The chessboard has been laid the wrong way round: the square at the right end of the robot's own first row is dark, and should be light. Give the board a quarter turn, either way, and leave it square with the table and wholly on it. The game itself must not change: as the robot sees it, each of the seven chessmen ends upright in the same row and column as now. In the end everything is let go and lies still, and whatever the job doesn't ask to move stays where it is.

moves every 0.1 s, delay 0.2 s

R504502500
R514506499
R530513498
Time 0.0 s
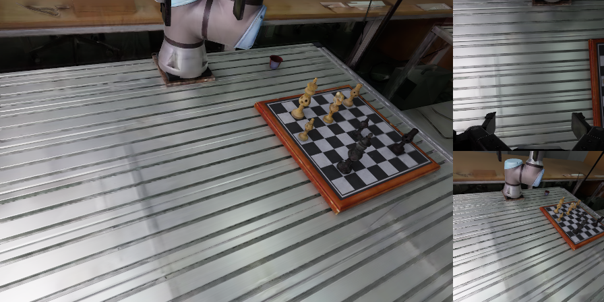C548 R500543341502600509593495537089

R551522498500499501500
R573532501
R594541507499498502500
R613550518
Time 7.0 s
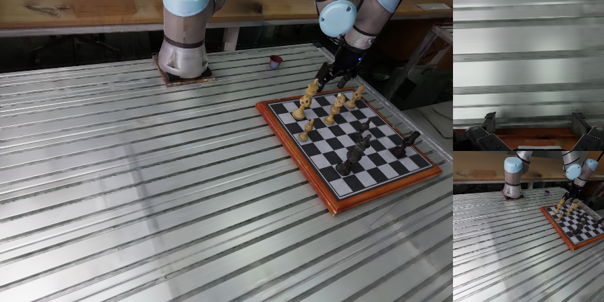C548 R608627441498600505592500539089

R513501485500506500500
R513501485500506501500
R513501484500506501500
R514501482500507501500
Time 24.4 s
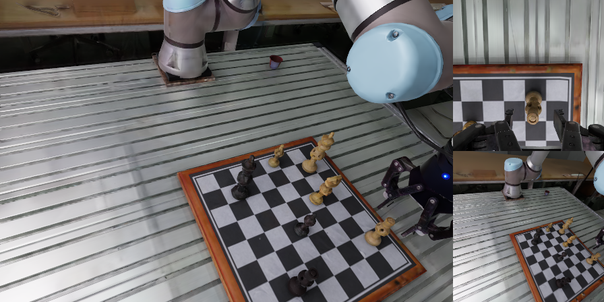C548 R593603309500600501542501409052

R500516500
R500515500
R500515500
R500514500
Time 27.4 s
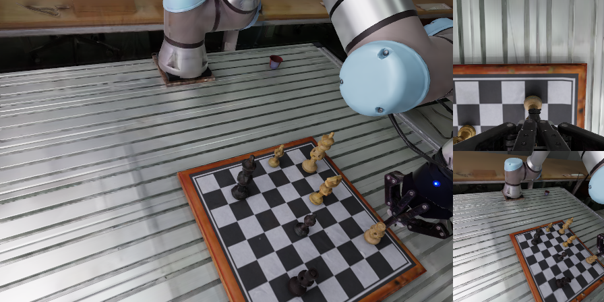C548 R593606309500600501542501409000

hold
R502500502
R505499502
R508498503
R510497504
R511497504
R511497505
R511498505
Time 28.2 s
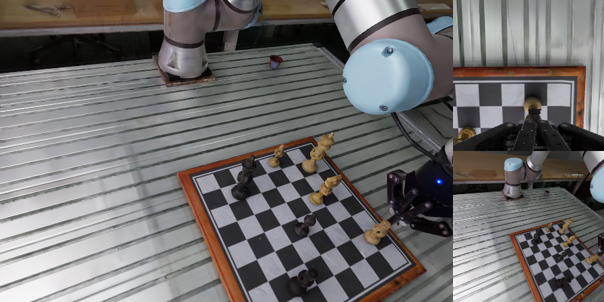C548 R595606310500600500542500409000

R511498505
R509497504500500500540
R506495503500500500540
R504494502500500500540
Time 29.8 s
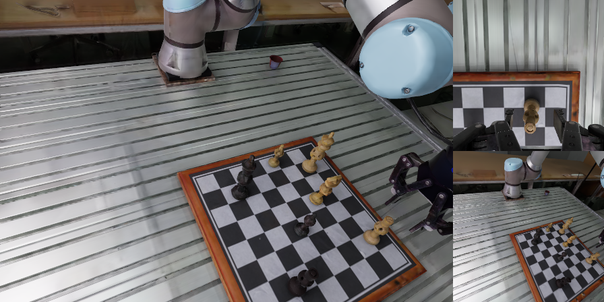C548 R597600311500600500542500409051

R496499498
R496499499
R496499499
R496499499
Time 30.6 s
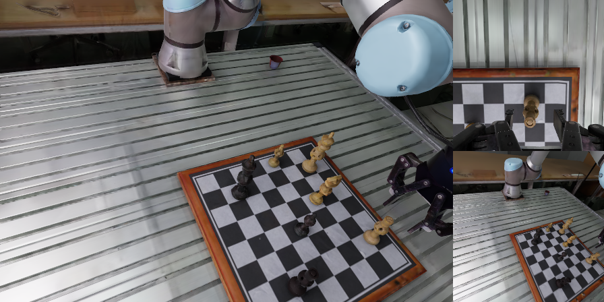C548 R595600310500600500542500409051

R498500499
hold
hold
hold
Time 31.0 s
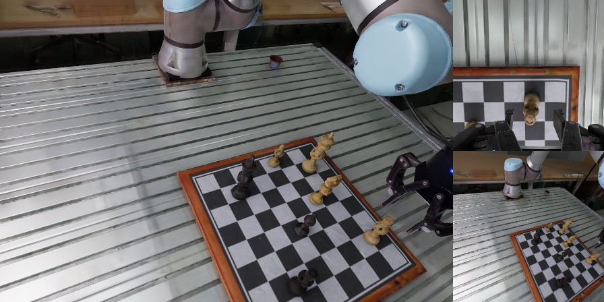C548 R594600310500600500542500409051

R497506500
R495511500
R494516500
R495520500
R496523500
R498523500
R499519500
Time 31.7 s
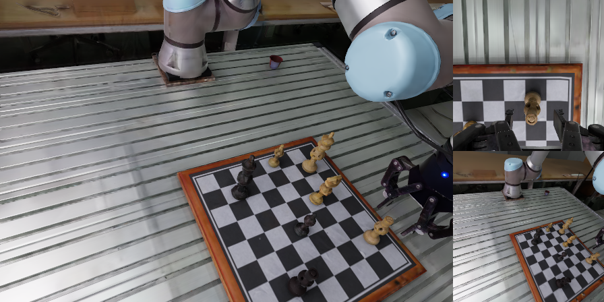C548 R593603310500600500542500409051

R499517500
R500516500
R500516500
R500516500
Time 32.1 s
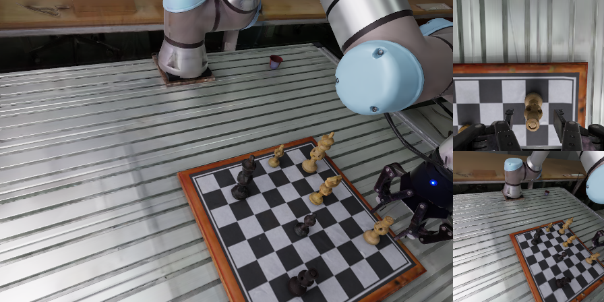C548 R593607310500600500542500409051

R500515500
R500511501500500500460
R500508501500500500460
R500505501500500500460
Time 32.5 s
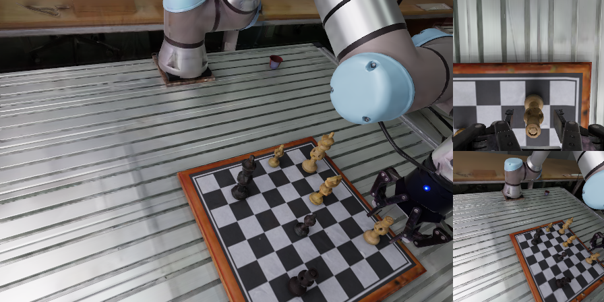C548 R593610310500600500542500409051

R500503500
R500503500500500500462
R500502500500500500475
R500502500500500500475
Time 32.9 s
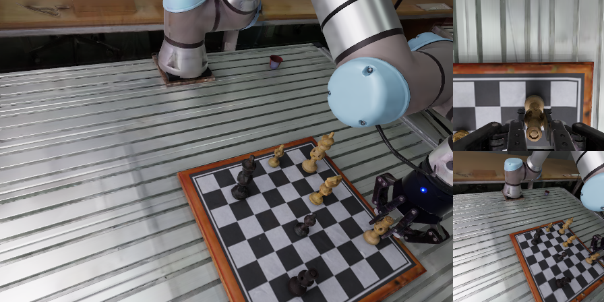C548 R593611310500600500542500409025

R500502501501500500475
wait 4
R500496501
R500490501
R500484501
R500478500
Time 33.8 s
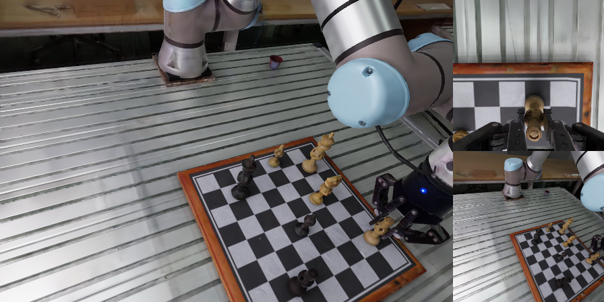C548 R593611310500600500542500409025

R500479499
R500484499
R500489499
R500493499
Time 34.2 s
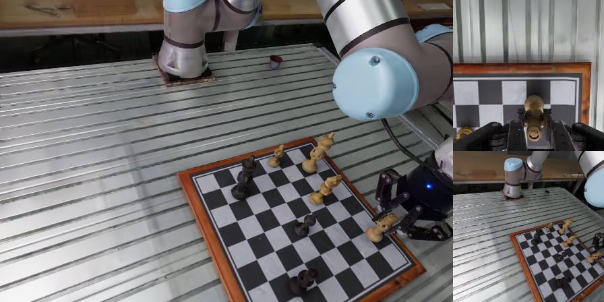C548 R593608310500600501542501409025

R500495499
R500496499
R500497500
hold
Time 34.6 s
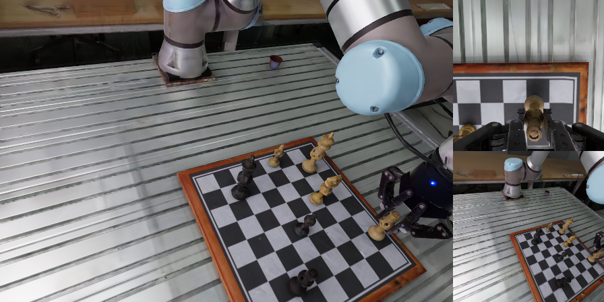C548 R593606310500600501542501409025

hold
hold
hold
hold
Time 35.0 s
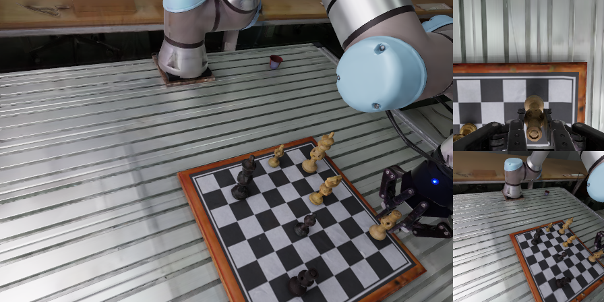C548 R593606310500600501542501409025

R501502506
R502502512
R503501518
R504500521
R504502522
R504504522
R503508519
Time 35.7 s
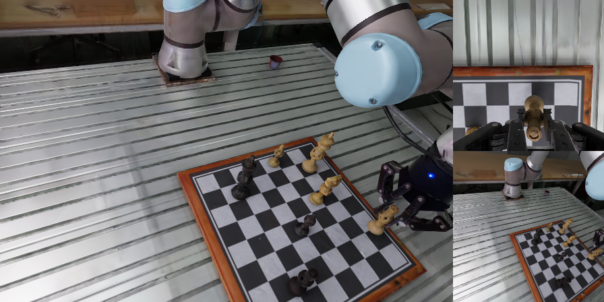C548 R593606313500600501542501409025

R503512515
R502516510
R501518506
R501515504500500500527
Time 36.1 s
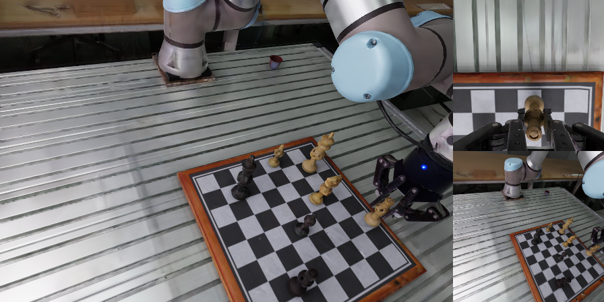C548 R594608318500600501542501409025

R501512502500500501527
R501508502500500501527
R501505501500500501527
R500503501500500500519
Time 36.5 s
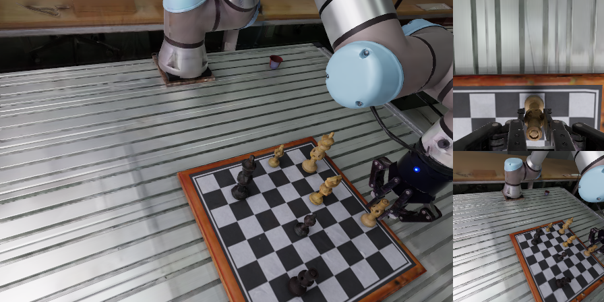C548 R594611319500600501542500409029

R500502501500500500505
hold
hold
hold
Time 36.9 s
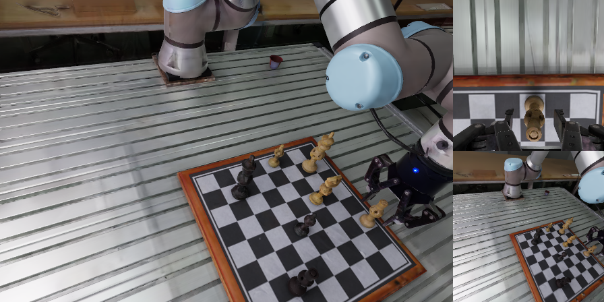C548 R594611319500600500542500409052

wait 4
R500494500
R500488500
R500482500
R501476499
R501476499
R501476499
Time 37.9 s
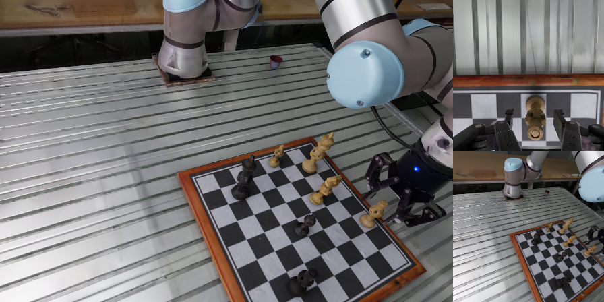C548 R594610319500600501542501409052

R500475499
R500474499
R500473499
R500475499
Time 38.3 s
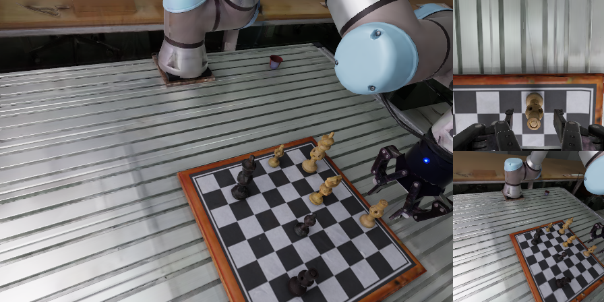C548 R594605319500600501542501409052

R500481499
R500487499
R500492499
R500495499
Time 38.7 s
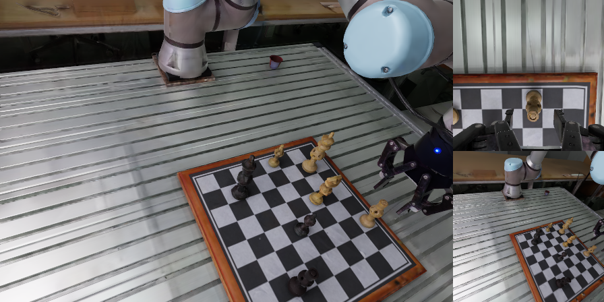C548 R594600319500600501542501409052

R500496499
R500498499
hold
hold
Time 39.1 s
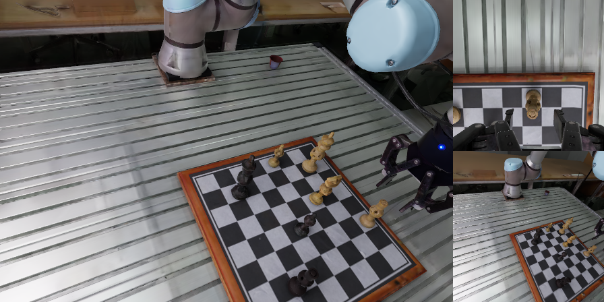C548 R594598319500600501542501409052

hold
R488501489
R459502460
R420502427
R425502432
R397503417
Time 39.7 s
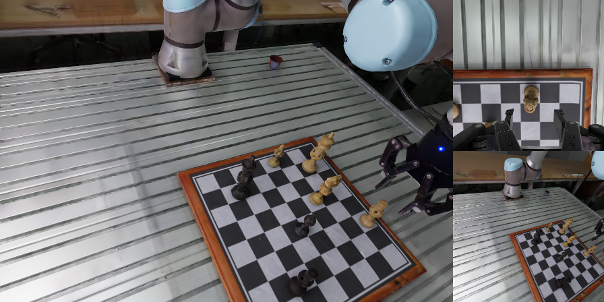C548 R591597315500600500542500409052

R420503438
R405503435
R414503445
R433503460
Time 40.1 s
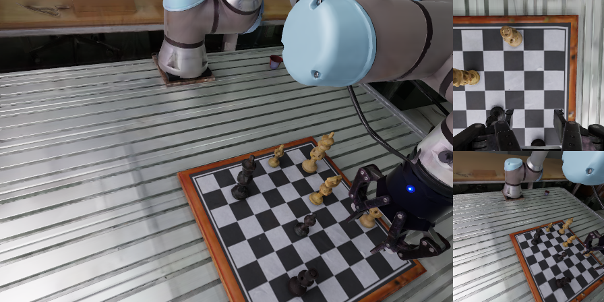C548 R570597297500600500542500409052

R455502474
R475502487
R488502494
R495502497
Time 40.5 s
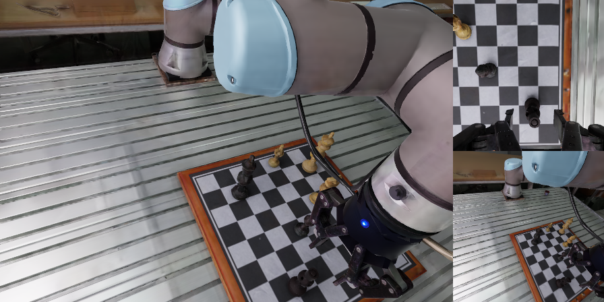C548 R553598286500600500542500409052

R498502499
R499502500
hold
hold
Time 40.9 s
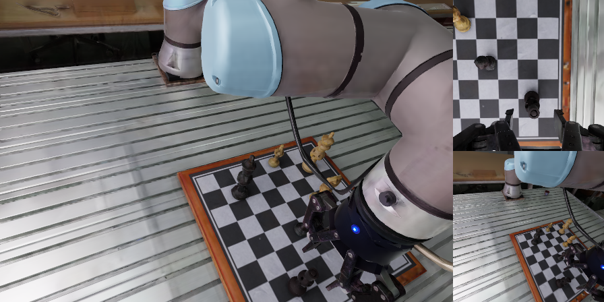C548 R550598285500600500542500409052

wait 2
R501506500
R500512500
R500518499
R500519499
R500521499
R500521499
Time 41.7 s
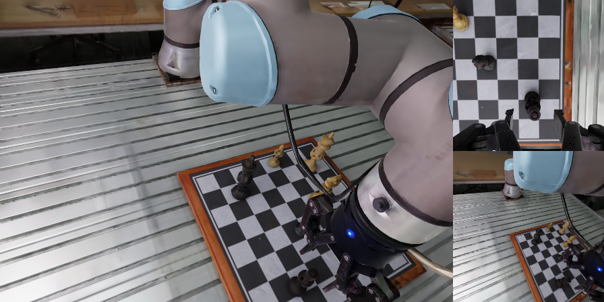C548 R550600285500600501542501409052

R500521499
R500517500
R500516500
R500515500
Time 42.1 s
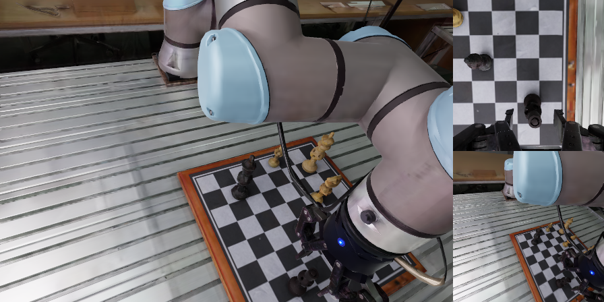C548 R550605285500600501542501409052

R500514500
R500513500
R500513500
R500509500
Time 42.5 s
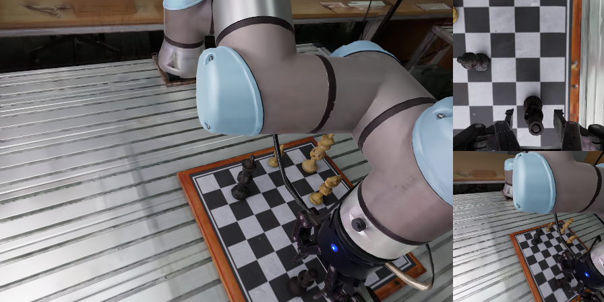C548 R550609285500600501542501409052

R500506499500500500460
R500503499500500500460
R500502499500500500460
hold
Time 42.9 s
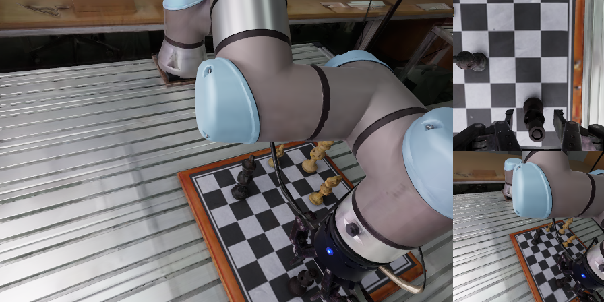C548 R550612285500600501542501409051

R500500499499500500462
R500499499499500500474
R500499500499500500474
R500500500500500500474
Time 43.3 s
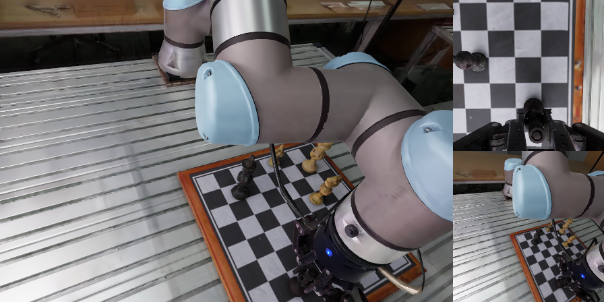C548 R550612285500600501542501409025

hold
hold
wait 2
R500494501
R500488500
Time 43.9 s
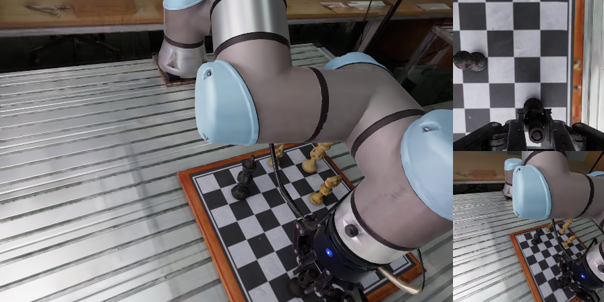C548 R550612285500600500542500409025

R500482500
R500476500
R500480500
R500485500
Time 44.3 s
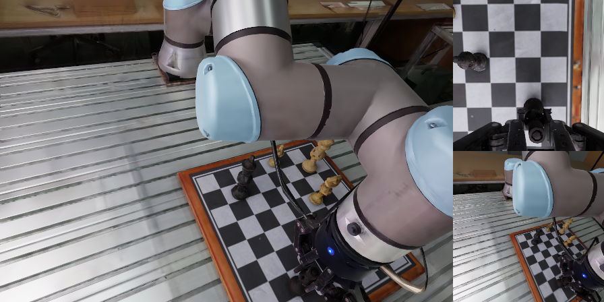C548 R550610285500600501542501409025

R500491499
R500495499
R500497499
hold
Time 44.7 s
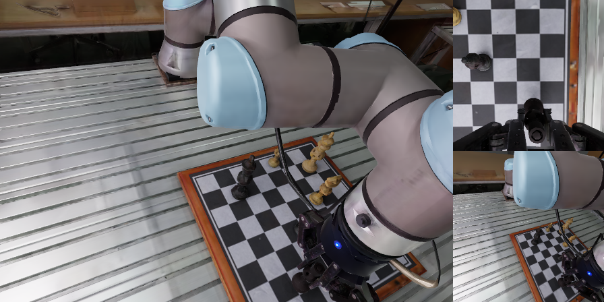C548 R550606285500600501542501409025

hold
hold
hold
hold
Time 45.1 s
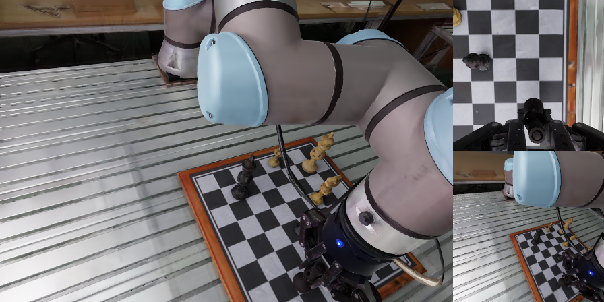C548 R550606285500600500542500409025

R526502510500490500490
R581502537500470500490
R632502568500450500490
R621502563500454500490
R591501550500465500490
R577501547500469500490
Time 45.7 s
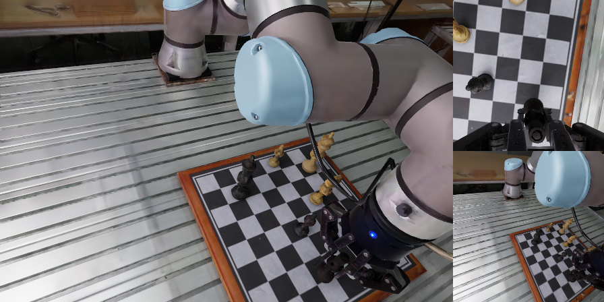C548 R565606292500600500559500419025

R550501533500480500490
R535501523500486500490
R520501514500492500490
R511501508500496500490
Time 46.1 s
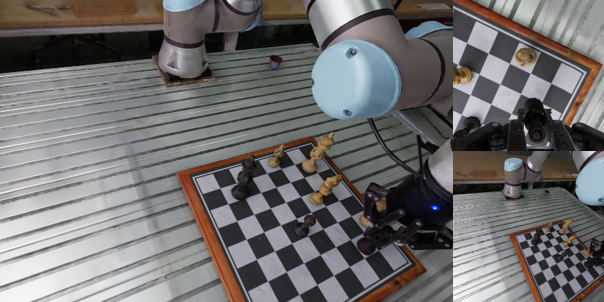C548 R585606303500600500579500438025

R505501504
R503501502
R502501502
hold
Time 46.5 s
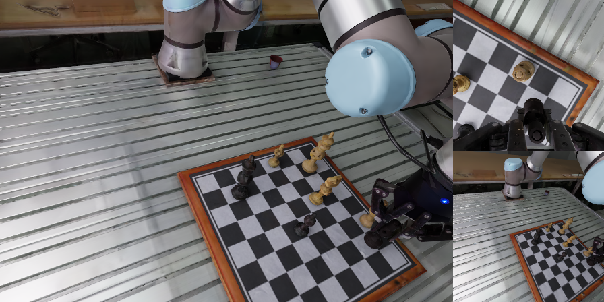C548 R589606305500600500582500442025

hold
hold
hold
hold
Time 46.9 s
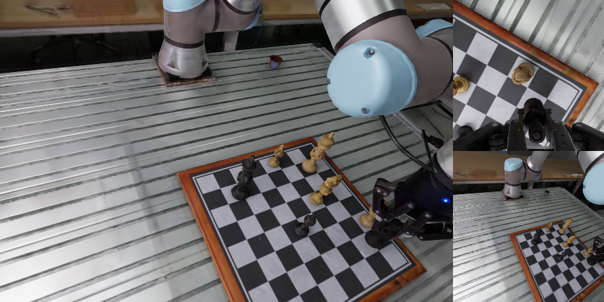C548 R589606306500600500582500443025

R499506499
R499512499
R499518499
R499520499
R499516499500500500526
R499511499500500500526
R499506499500500500526
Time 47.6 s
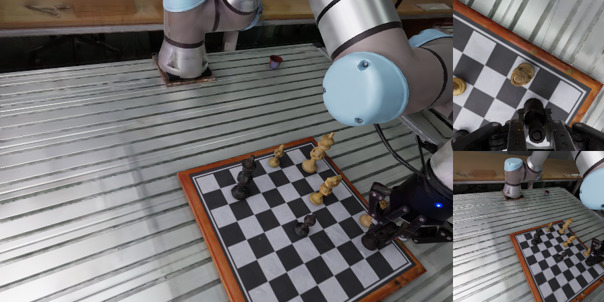C548 R589610306500600500582500443025

R499503499500500500526
R499501499500500500519
R499500499500500500505
hold
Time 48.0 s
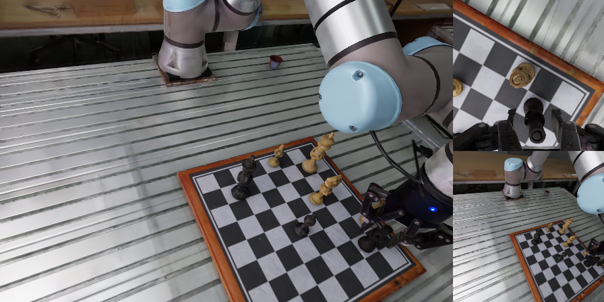C548 R589612306500600500582500443049

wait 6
R501493500
R501487500
R501482500
R501477500
R501478500
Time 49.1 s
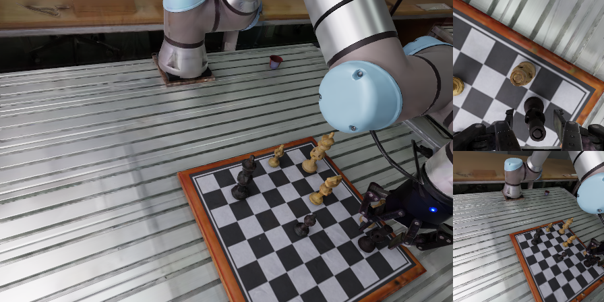C548 R589611306500600501582500443051

R500477500
R500476500
R500475500
R500475500
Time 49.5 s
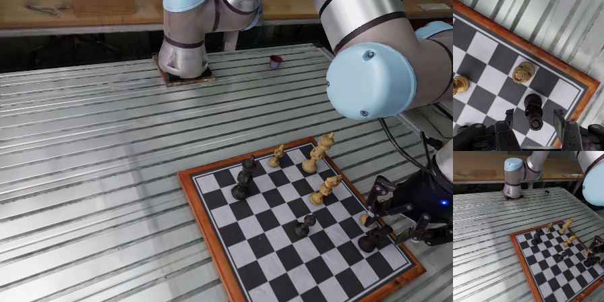C548 R589606306500600501582500443051

R500477500
R500483500
R500488500
R500493500
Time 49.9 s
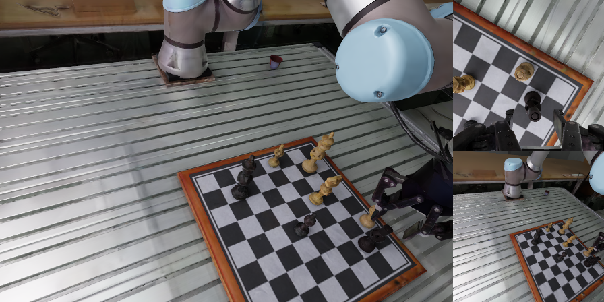C548 R589600306500600500582500443051

R500496500
R500497500
R501498500
hold
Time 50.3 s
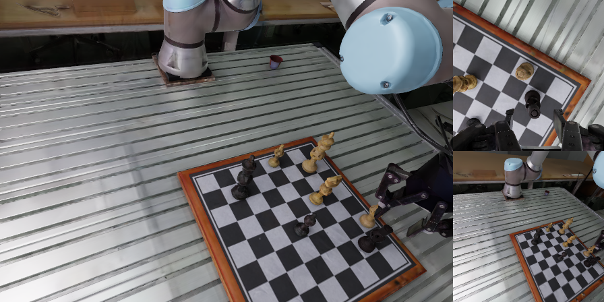C548 R589598306500600500582500443051

hold
R480500501
R435501506
R393504516
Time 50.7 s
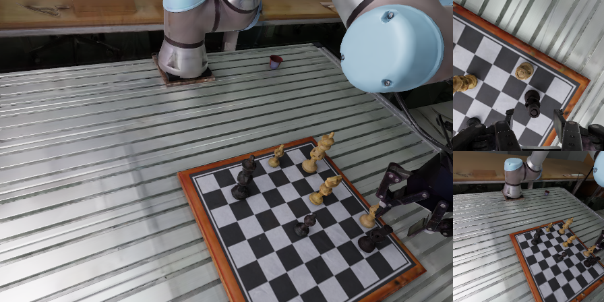C548 R589598306500600500582500443051

R384506521
R408505520
R440505516
R467503510
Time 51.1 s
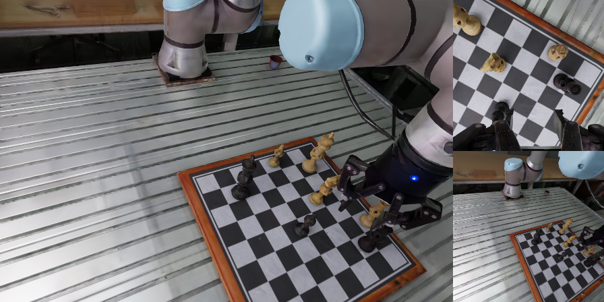C548 R569598308500600500582500443051

R484503505
R492502503
R497502501
R499501501
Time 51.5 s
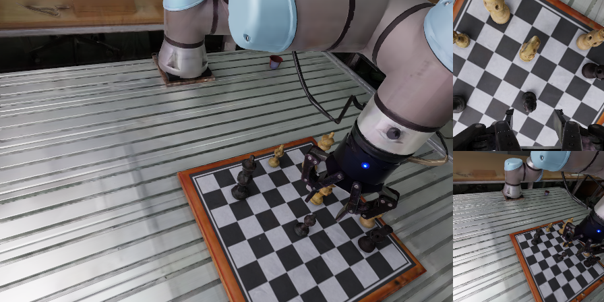C548 R558599311500600500582500443051

hold
hold
hold
hold
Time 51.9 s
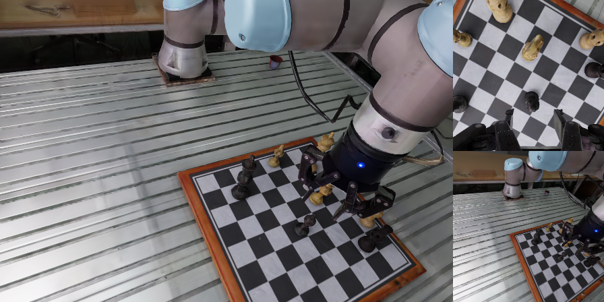C548 R557599311500600500582500443051

R501506500
R501512500
R500518500
R500521501
R500522501
R500522501
R500522501
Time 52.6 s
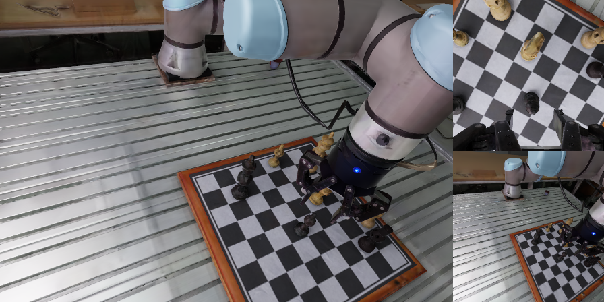C548 R558602311500600500582500443051

R500518501
R500517501
R500516501
R500516500
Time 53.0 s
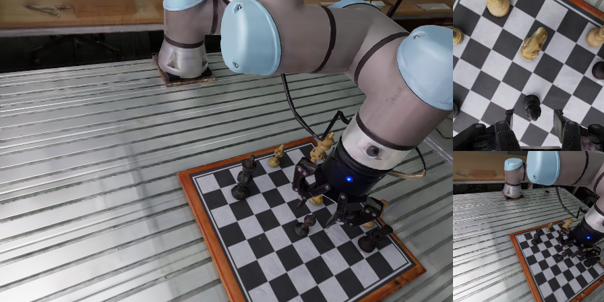C548 R558607311500600500582500443051

R500515500
R500514500
R500510501500500500460
R500507501500500500460
